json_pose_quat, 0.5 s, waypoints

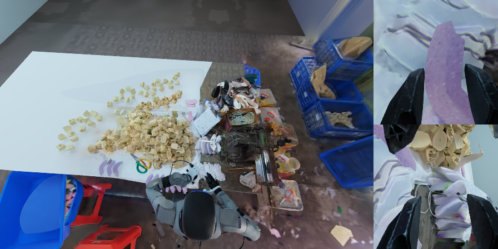R 213 -73 98, 78 55 -28, 40 -12 91, 38. L 225 7 49, 40 -41 -82, -68 -74 4, 31. Camera 56 53 1109, 46 3 -89, 8 -100 0
{"right": {"position": [0.213, -0.073, 0.098], "rotation": [0.184, 0.480, 0.639, 0.572], "gripper": 0.038}, "left": {"position": [0.225, 0.007, 0.049], "rotation": [0.126, 0.892, -0.341, 0.270], "gripper": 0.031}}

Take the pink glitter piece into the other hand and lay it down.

{"right": {"position": [0.214, -0.062, 0.100], "rotation": [0.195, 0.442, 0.658, 0.578], "gripper": 0.037}, "left": {"position": [0.270, 0.005, 0.077], "rotation": [0.127, 0.916, -0.244, 0.291], "gripper": 0.021}}
